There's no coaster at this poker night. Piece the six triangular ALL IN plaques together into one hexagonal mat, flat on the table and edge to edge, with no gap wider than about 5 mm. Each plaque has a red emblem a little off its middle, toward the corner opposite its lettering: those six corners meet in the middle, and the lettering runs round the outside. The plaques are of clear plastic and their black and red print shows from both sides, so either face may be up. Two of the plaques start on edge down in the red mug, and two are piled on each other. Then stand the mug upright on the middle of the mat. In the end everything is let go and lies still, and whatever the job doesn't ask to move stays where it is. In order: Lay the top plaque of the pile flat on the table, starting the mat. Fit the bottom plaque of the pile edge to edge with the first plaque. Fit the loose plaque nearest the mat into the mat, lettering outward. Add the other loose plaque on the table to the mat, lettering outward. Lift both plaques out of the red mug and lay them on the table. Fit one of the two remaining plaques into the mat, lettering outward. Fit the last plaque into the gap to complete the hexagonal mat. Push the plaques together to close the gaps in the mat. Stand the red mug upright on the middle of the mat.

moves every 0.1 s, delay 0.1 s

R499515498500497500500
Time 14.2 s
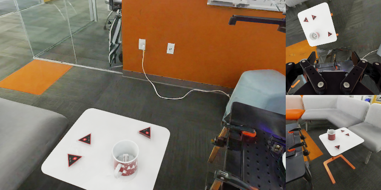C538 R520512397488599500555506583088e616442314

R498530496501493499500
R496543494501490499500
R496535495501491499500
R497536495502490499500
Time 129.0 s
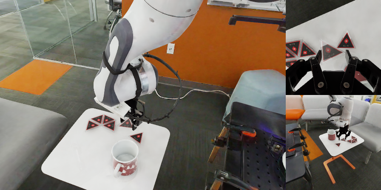C538 R490646378503600499580497440061e536494321

R466505496500472493490
R466505496499472493490
R466505497499472493490
R466505498499472493490
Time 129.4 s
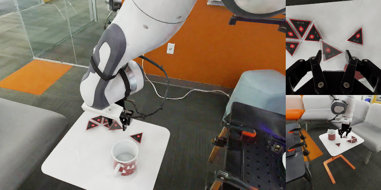C538 R478646375507600498594493468061e534498320

R466507497499472493490
R467510497499473493490
R476511499500480494490
R484517501500486495490
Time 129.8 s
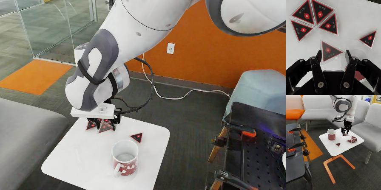C538 R469646373510600499599490490061e533503320

R491522502500491495490
R495521503500493495490
R497521503500496496490
R498518503501497496490
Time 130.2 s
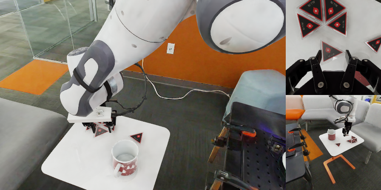C538 R465651373511599499599489499061e532509320

R499516502501498496490
R500514502501498497490
R500513501500499497490
R500513501500499497490
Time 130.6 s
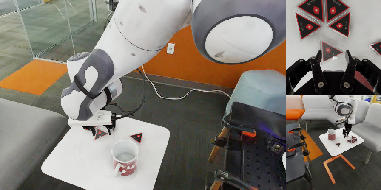C538 R465655373512599499599488501061e531513321

R500512502501499497490
R500509502501499497490
R500507501501499497490
R500505501501499497490
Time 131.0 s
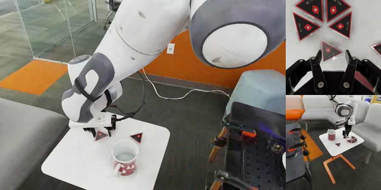C538 R465657373512599499599488501061e531515322

R500504501501499497490
R501503501501499497490
R501503501
R501502501
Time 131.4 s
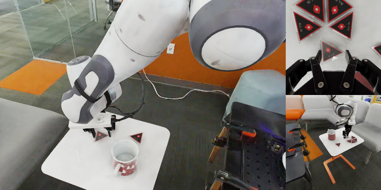C538 R465658373513599500599487502061e531515322

hold
hold
hold
hold
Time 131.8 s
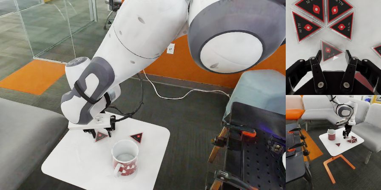C538 R465658373514599500599486502061e531517322

hold
hold
R503499503
R504500506
R506500509
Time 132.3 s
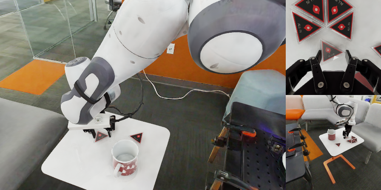C538 R465658373514599500599486501061e531517323

R507500511
R506500509
R506500508
R506500507
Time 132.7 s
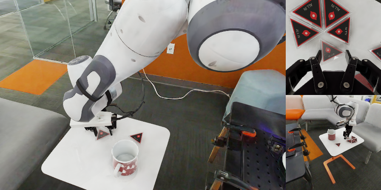C538 R466658376514599500599486500061e531517324

R505500506
R505500506
R505500506
R505500506
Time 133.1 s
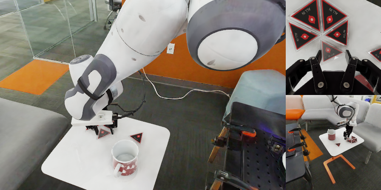C538 R467658378515599500599485499061e531517325

R505500506
R504499505500497500490
R503499503500497500490
R503499502500497500490
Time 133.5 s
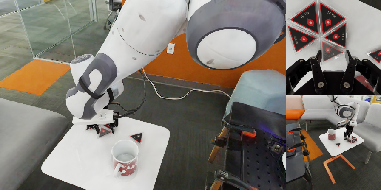C538 R468658379515599500599485499061e531517325

R503500501500497500490
R503500501500497500490
R502500501500497500490
R502500500
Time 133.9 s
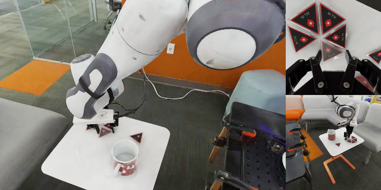C538 R468658379515599500599485500061e531517325

hold
hold
hold
hold
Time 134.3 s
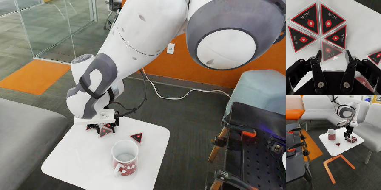C538 R468658380515599500599485502061e531517325

hold
hold
hold
hold
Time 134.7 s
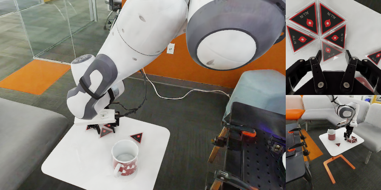C538 R469659379515599501599485502061e531517325

hold
hold
hold
R500499500499500501527
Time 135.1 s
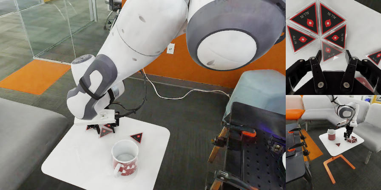C538 R468659379515599501599485502061e531517325

R500499500499500501527
R500498500499500500527
R500498499499500500520
R500498499499500500510
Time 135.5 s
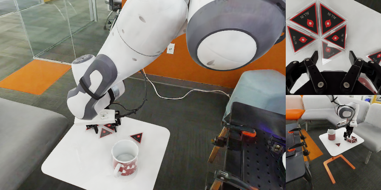C538 R468659379514599501599486501082e531517325

hold
hold
hold
hold
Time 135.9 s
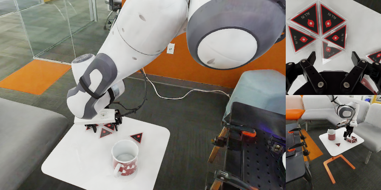C538 R468658380514599501599486502087e531516325

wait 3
R500491499
R500481499
R508469498499494501500
R518460497498488502500
R529467495498482502500
R535477493498478503500
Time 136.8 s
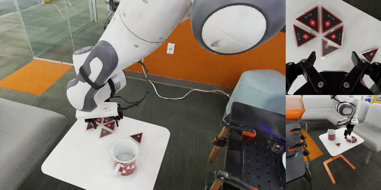C538 R471650380513599499599487511087e533508325

R539488491499475504500
R541495492499474504500
R541497494499474504500
R540496496499474505500
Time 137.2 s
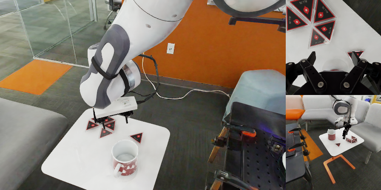C538 R482648377509600499593492535087e536497326

R538495498500474505500
R538494498500473505500
R537495498501473505500
R536496498501473505500
